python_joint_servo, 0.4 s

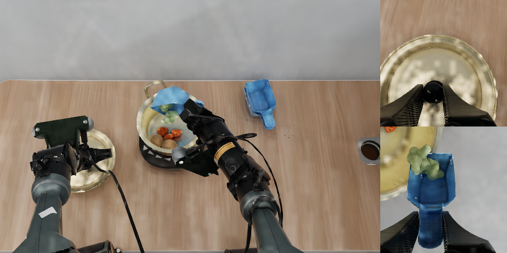R joints 3 67 -20 -48 -31 -88, 309 -44 182, 83 46 -31, -4 61 79, 25. L joints 13 70 -29 1 29 4, 239 220 78, 46 9 -88, 20 -98 0, 22. Camera -120 -42 976, 44 1 -90, 1 -100 0
right.servo_j([0.053, 1.169, -0.345, -0.831, -0.547, -1.535])
right.gripper.move(0.025)
left.servo_j([0.226, 1.228, -0.502, 0.012, 0.513, 0.069])
left.gripper.move(0.022)

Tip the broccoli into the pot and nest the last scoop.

right.servo_j([-0.141, 1.288, -0.311, -1.082, -0.932, -1.780])
right.gripper.move(0.000)
left.gripper.move(0.000)
